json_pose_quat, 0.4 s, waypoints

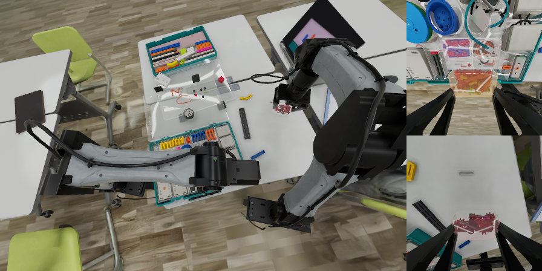R 388 -300 88, -2 0 -100, -11 -99 0, 64. L 70 -72 99, -1 1 -100, 42 -91 -1, 64. Camera 32 -94 618, 34 15 -93, 18 -98 -10
{"right": {"position": [0.388, -0.300, 0.088], "rotation": [0.001, -0.998, 0.056, 0.009], "gripper": 0.064}, "left": {"position": [0.070, -0.072, 0.099], "rotation": [0.006, -0.977, -0.215, 0.003], "gripper": 0.064}}

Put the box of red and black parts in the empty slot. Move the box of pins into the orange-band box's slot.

{"right": {"position": [0.255, -0.213, 0.101], "rotation": [0.007, -0.999, -0.050, -0.011], "gripper": 0.023}, "left": {"position": [0.120, 0.043, 0.117], "rotation": [-0.016, -0.977, -0.212, -0.003], "gripper": 0.023}}
